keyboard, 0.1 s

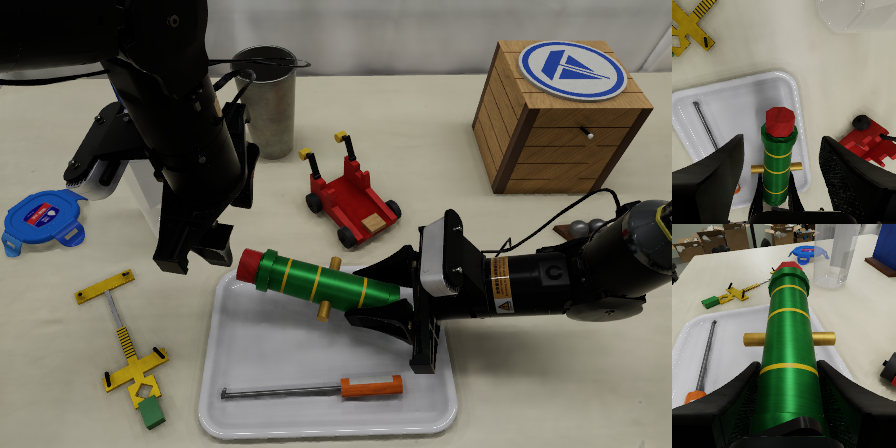R 36 435 250, -90 40 14, 17 4 98, 42. L -97 342 272, 7 99 9, 19 -10 98, 57. Camera 484, 1 78 63, 100 -2 0

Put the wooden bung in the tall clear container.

R> x42 L> d1 f12 w1 x1
